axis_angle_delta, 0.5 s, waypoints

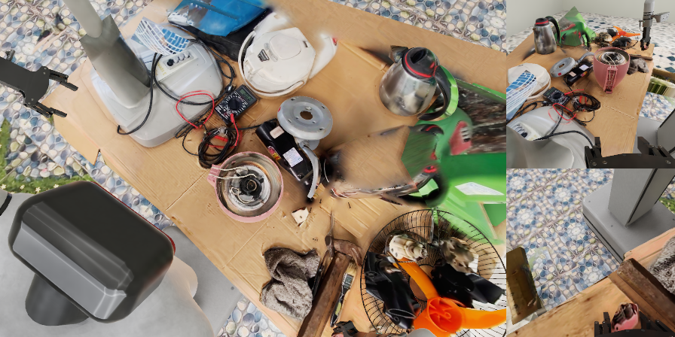R 122 -441 58, -21 12 -97, 56 83 -2, 43. L 199 361 285, 24 -66 -71, -94 -34 0, 59. Camera 158 -155 960, 20 14 -97, 57 -83 0

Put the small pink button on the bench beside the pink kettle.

right position: 0.5 20.0 2.8; rotation: -0.05 0.38 -0.92 23.8; gripper: 0.0
left position: 0.0 0.0 0.0; gripper: 5.9
